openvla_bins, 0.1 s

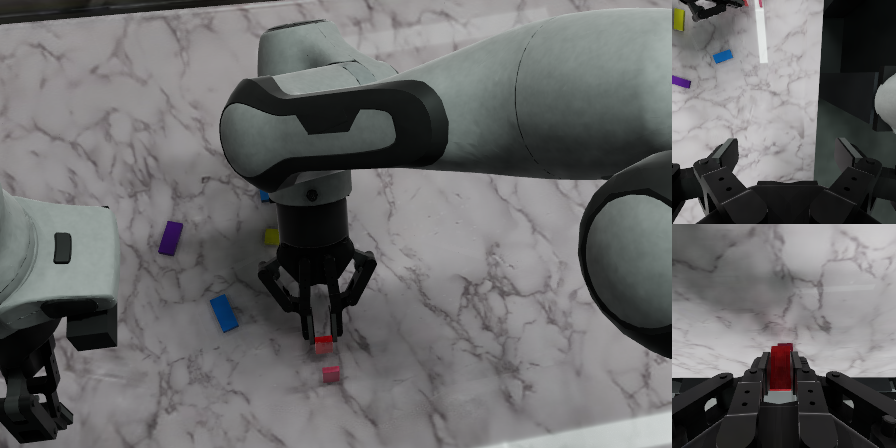R -16 113 935, 7 93 35, 99 -10 6, 17. L -220 111 666, 2 48 88, 13 87 -48, 85. Camera 945, 0 -43 -91

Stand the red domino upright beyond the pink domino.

128 129 130 128 128 128 0 128 128 128 128 128 128 255
